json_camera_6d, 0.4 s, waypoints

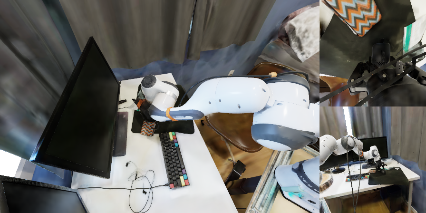R -17 12 877, 9 36 93, -66 -68 32, 68. Camera 746, 0 -61 -79
{"arm": {"position": [-0.017, 0.012, 0.877], "rotation": [-0.745, 0.644, -0.175, -0.662, -0.677, 0.323], "gripper": 0.068}}

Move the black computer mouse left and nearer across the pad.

{"arm": {"position": [-0.008, 0.034, 0.858], "rotation": [-0.812, 0.568, -0.133, -0.570, -0.726, 0.385], "gripper": 0.029}}
